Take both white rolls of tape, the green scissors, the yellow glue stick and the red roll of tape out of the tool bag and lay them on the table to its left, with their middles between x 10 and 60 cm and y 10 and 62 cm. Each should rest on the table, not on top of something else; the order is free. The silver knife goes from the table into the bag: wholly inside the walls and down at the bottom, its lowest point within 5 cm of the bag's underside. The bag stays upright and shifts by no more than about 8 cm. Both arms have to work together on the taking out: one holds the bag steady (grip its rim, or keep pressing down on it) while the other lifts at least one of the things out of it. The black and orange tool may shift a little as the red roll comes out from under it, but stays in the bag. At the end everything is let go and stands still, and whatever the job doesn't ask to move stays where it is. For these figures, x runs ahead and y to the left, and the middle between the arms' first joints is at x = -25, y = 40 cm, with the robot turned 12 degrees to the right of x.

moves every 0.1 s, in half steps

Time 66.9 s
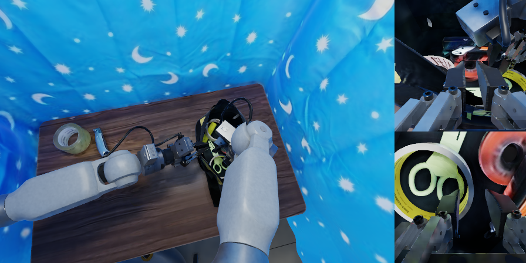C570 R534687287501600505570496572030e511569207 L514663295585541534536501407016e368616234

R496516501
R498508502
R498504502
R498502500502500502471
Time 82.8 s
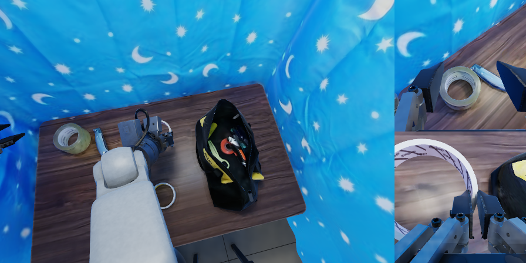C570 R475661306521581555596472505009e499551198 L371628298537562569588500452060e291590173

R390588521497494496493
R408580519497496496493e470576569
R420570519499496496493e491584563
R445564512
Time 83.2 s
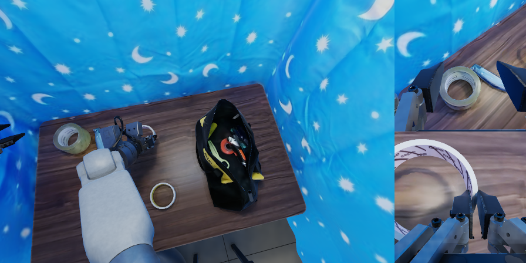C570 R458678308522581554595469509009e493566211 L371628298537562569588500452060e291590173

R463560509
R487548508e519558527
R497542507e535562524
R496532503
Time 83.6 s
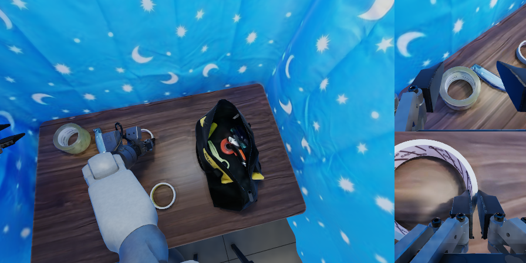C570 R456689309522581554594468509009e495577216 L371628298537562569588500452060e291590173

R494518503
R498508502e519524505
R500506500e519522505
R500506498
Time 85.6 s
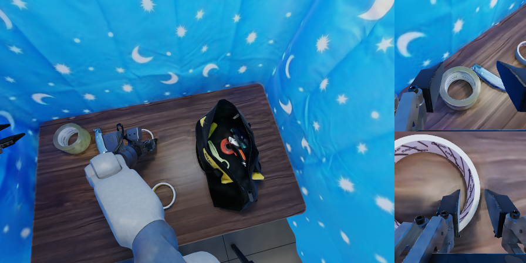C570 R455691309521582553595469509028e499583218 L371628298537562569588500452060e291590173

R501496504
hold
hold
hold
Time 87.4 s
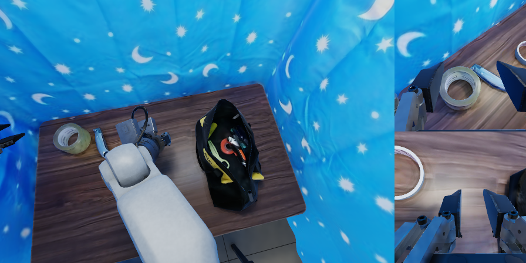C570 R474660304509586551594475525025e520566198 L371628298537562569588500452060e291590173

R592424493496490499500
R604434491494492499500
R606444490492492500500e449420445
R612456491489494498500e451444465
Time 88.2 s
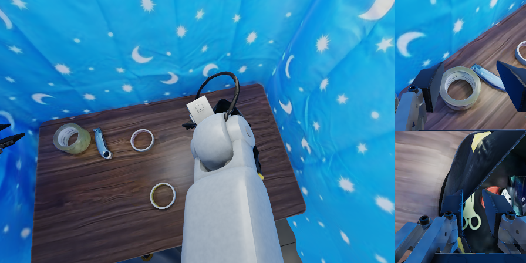C570 R512648297499595532589486543023e509547188 L371628298537562569588500452060e291590173

R596556482471496497500
R577582475469496496500
R570598471467496496500e472572581
R551598468467496496500e468574577
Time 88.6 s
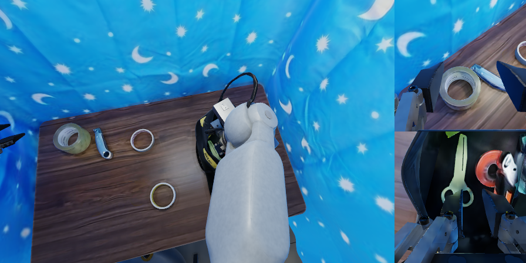C570 R526665290499600508587496549023e507559201 L371628298537562569588500452060e291590173

R549588468470498493500
R532568476479500496500
R523556479483500495500
R513534485489498496500
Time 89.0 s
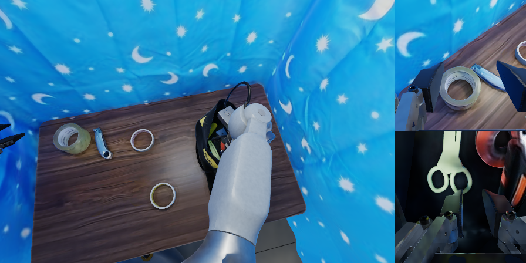C570 R533679285502600493587502550023e505571210 L371628298537562569588500452060e291590173

R509522492493498497500
R504508497e483508509
Re485502507
R504498499
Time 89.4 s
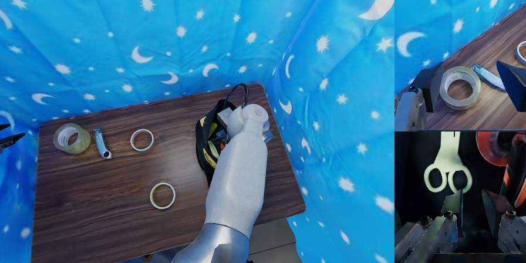C570 R533681284503600491586502550023e503573212 L371628298537562569588500452060e291590173

hold
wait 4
R500506498
R498514498
R497532496
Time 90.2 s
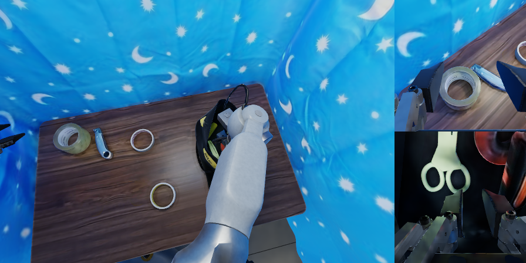C570 R534682284504600491586501550023e503573212 L371628298537562569588500452060e291590173

R497544494502500500500
R497544493
R495538493e491510508
R495526497e487508508
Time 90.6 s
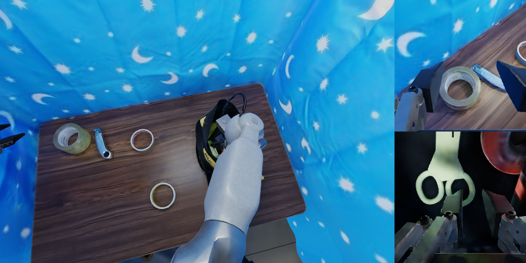C570 R533690283503600492586501550023e503575213 L371628298537562569588500452060e291590173

R504516497
R504508499
R500504500
R500502500502500500478
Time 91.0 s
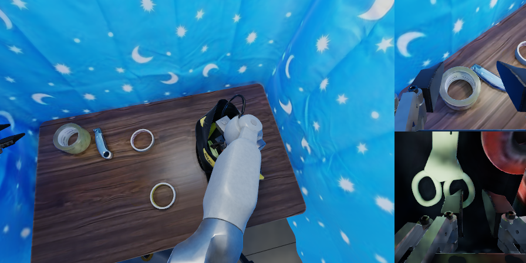C570 R533692283504600492586500550018e503576214 L371628298537562569588500452060e291590173

R500502500502500500478
R498502498500500500487e487500505
R498500500500500500495e487502505
R502500500500500498495
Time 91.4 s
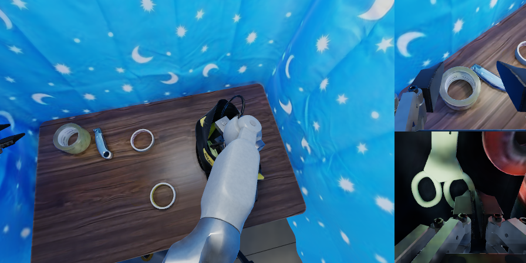C570 R533692283504600492586500550007e501576214 L371628298537562569588500452060e291590173

R502500500500500500495
hold
hold
R500490502
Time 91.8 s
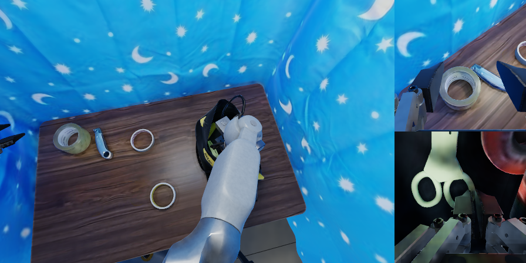C570 R533692283504600492586500550007e501576214 L371628298537562569588500452060e291590173

R498480502
R501454506498500502495
R502430510
R514410522508502500495
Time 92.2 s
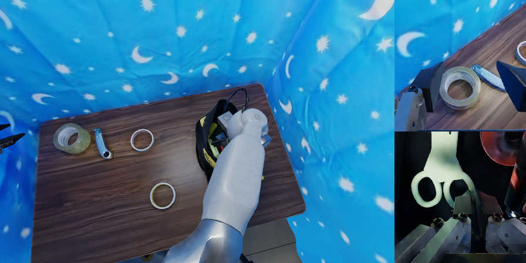C570 R533683284502600491587503550007e501573213 L371628298537562569588500452060e291590173

R517400525514502501495
R523394524518502507495
R527394523518502511495
R516400521519498513495
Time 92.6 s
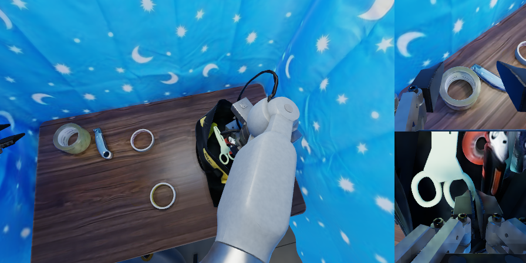C570 R537663288496600503587502550007e504565207 L371628298537562569588500452060e291590173

R498404521519492513495
R463420517512482510495
R434432517507474507495
R397452513504464501495e475470486
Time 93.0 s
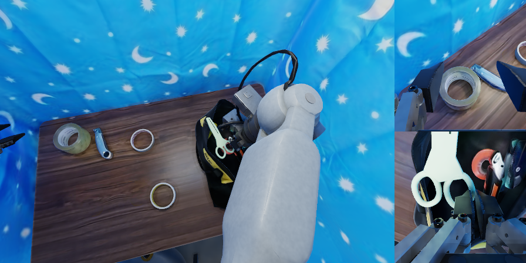C570 R529648291490599508579503562007e504559203 L371628298537562569588500452060e291590173

R378466509502456498495e467466486
R362488500499454496495
R367504495499458492495
R377518487497460493495
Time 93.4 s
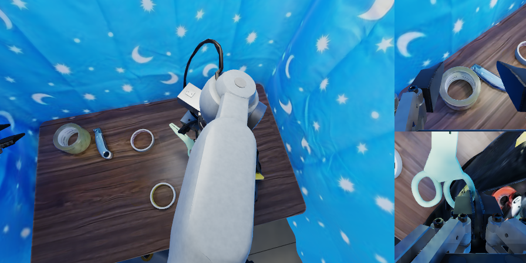C570 R504647291492600505556500583007e495553201 L371628298537562569588500452060e291590173

R385528485497462493495e483490495
R383544483496460491495e494498499
R362552481497454494495
R361570477496452491495
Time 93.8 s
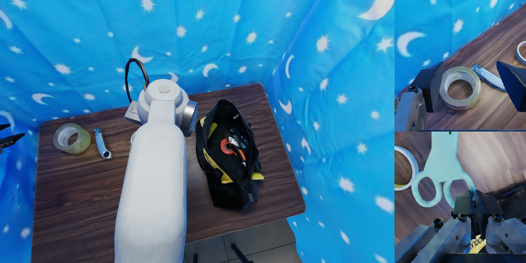C570 R480656289499600502529498596007e489553202 L371628298537562569588500452060e291590173

R371582474496454489495e470524526
R383588473494456491495e486536531
R379586474495458495495
R400574478497462493495
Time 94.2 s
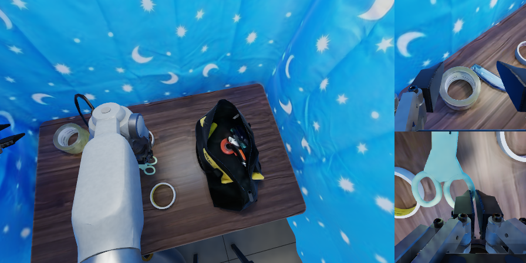C570 R458672285507600501498499600007e483559208 L371628298537562569588500452060e291590173

R414566478497468494495e498548533
R441562487498480498495
R457562488498488502495
R483556495500494500495e519544523
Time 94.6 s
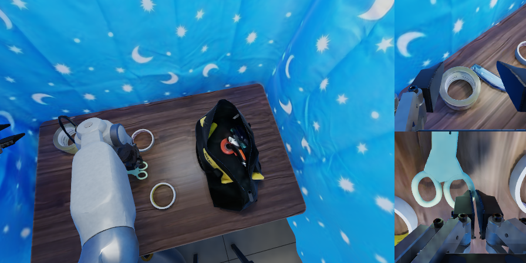C570 R448685283509600502485500599007e482567213 L371628298537562569588500452060e291590173

R493552495e529548523
R491540494
R493526497
R498510500e514518508
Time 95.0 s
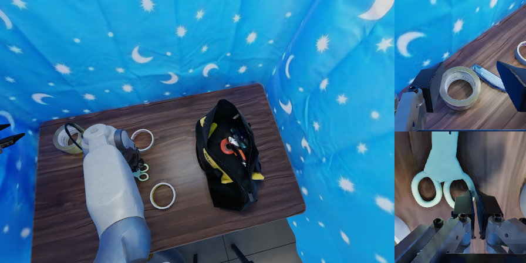C570 R448692282509600501484500599007e486573216 L371628298537562569588500452060e291590173

R500504500e513514506
R494500499
hold
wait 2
R498500498500500500514
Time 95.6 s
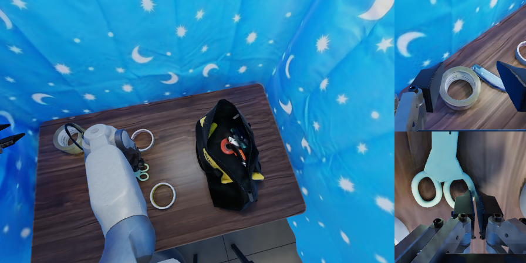C570 R448692282508600501484500599007e487575217 L371628298537562569588500452060e291590173

R500502498500500500514
R500502498500500500511
Re509510502
Re509510502
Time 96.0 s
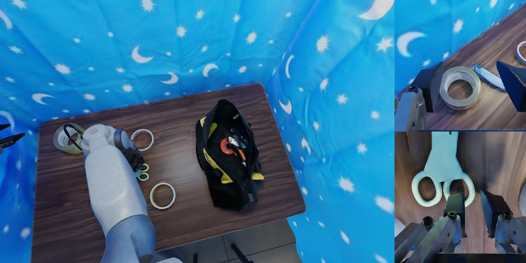C570 R447692282509600502484500599019e488575217 L371628298537562569588500452060e291590173

hold
hold
hold
hold
R502488502
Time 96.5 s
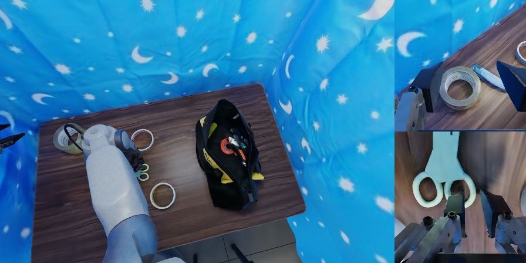C570 R448692282508600501484500599019e489575217 L371628298537562569588500452060e291590173

R498478500
R499452504
R501434504e520482488
R518432509503510506500e544482484
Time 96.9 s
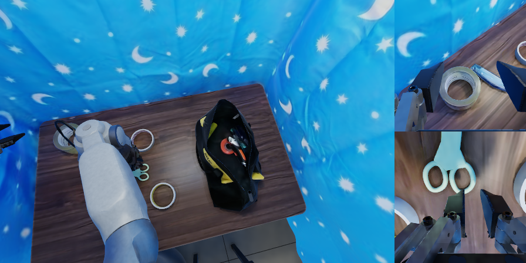C570 R449683282508600501485500599019e492572215 L371628298537562569588500452060e291590173

R530440511502518512500
R558434514505526515506
R572426515506532519506
R591414519506540523512
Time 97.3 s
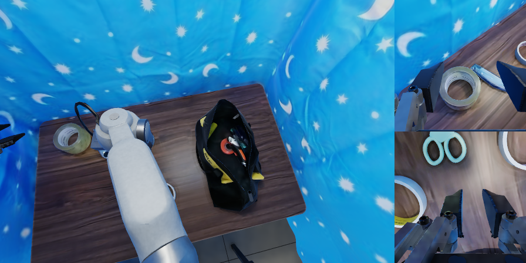C570 R461670284497600503506497600025e507568208 L371628298537562569588500452060e291590173

R601408520507544525510
R612408522509546527515
R616414523510548529510e582478428
R614430521509546527513e569484432
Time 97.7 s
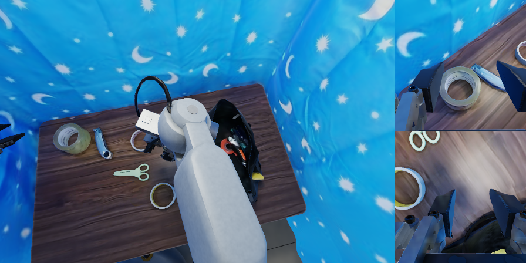C570 R482652288478597512539497592041e525565195 L371628298537562569588500452060e291590173

R620444522508544523508
R614464521507542525505
R611476526507542527500
R609500528506546529500e548526462
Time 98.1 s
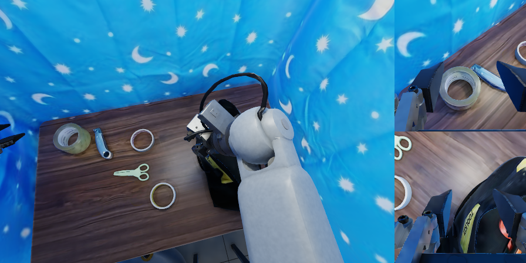C570 R504646292465590525565504576047e538569184 L371628298537562569588500452060e291590173

R610520530506548531500e543532468
R599548530505548528500
R580564534503548528500
R538586538501548528500
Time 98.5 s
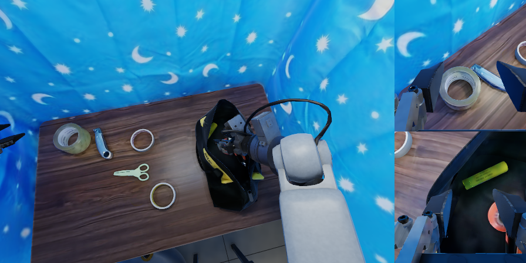C570 R521655300459580543586518548047e547579180 L371628298537562569588500452060e291590173

R517594546503550528500e520550500
R489594539502542522500e508534509
R484594534498538513500
R475572527498530511500
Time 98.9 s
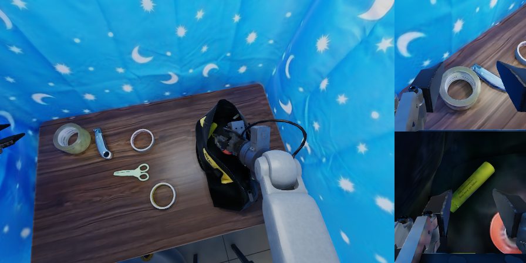C570 R520673309464574557593531520047e549587181 L371628298537562569588500452060e291590173

R470554524499522506500
R477530519501514504500
R479520510500508502500e487492515
R493508505e490486510
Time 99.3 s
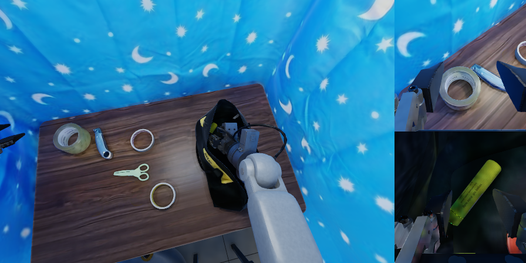C570 R516679313467573561594534510047e548589184 L371628298537562569588500452060e291590173

R498504498
hold
R502496502
R502498502
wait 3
R501504504498502500500
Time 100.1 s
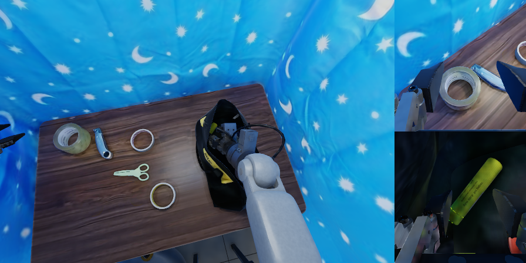C570 R516679313468573561594533510047e547588185 L371628298537562569588500452060e291590173

R500510508498504500500
R492526512496506501500
R488538514496508501500
R487538515
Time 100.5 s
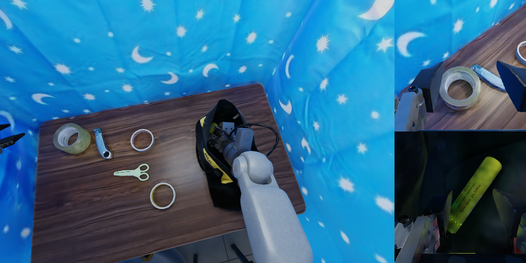C570 R515684315471574560594533505047e545589188 L371628298537562569588500452060e291590173

R488536512498502498500e481504528
R492526510e482498522
R495518505
R502512500
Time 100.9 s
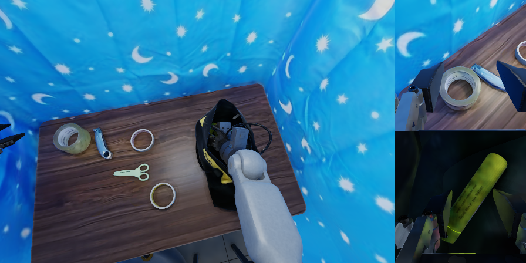C570 R514688317472575560594533504047e543590192 L371628298537562569588500452060e291590173

R500508498
R498506500500500500460
R498506500500500500460
R498504498500500500465
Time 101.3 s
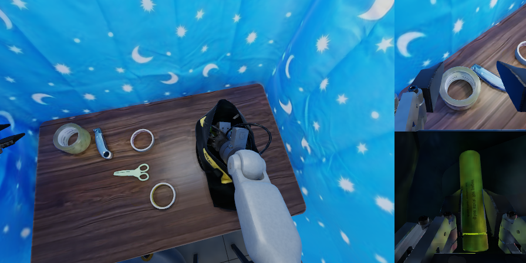C570 R514689317472574560594533504024e543590192 L371628298537562569588500452060e291590173

R500504498500500500478
R500502498500500500478
R500502498498500500478e494494503
Re494494503
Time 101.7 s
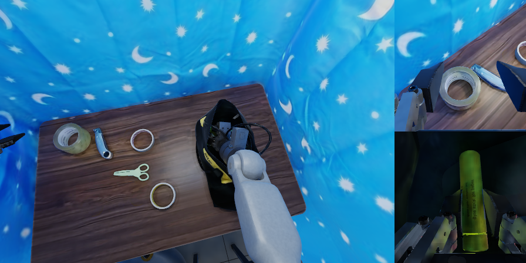C570 R514689318472574560594533504024e542590192 L371628298537562569588500452060e291590173

hold
hold
hold
R503494493
R504486491
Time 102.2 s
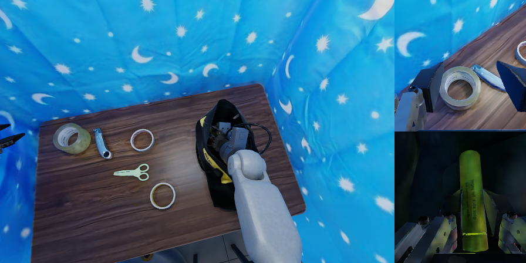C570 R514689316472575560594533504024e543589191 L371628298537562569588500452060e291590173

R511462484
R514440479502500502490
R522416477507498503490
R530410474509496504490
